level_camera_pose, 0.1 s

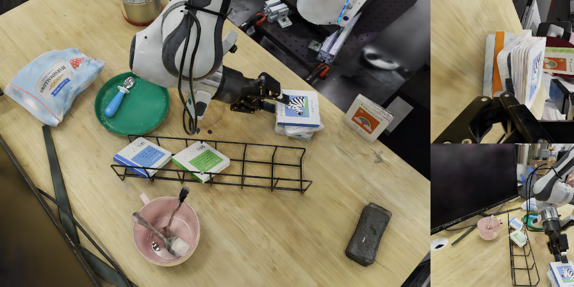R 149 687 453, 88 47 -2, 47 -88 -7, 45. Camera 757, 0 89 45, 100 0 0
R537672363588547498547412493045

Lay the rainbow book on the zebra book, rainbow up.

R532671364588547498546412493044
